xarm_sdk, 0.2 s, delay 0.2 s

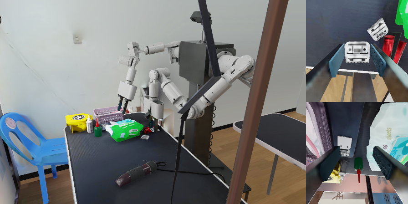R 507 -129 127, 34 10 -94, -28 96 1, 57. L 367 98 80, 0 0 -100, 19 -98 0, 44. Camera 749 1150 653, -32 -88 -34, -94 34 0
right.set_servo_cartesian([507.3, -129.2, 126.6, 179.6, 20.6, -164.1])
right.set_gripper_position(511)
left.set_servo_cartesian([367.1, 98.0, 80.0, -180.0, -0.1, 11.1])
left.set_gripper_position(402)

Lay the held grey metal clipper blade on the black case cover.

right.set_servo_cartesian([426.6, -65.2, 156.8, 180.2, 22.5, -143.0])
right.set_gripper_position(506)
left.set_servo_cartesian([402.4, 73.4, 127.0, -180.0, -0.3, 43.8])
left.set_gripper_position(306)
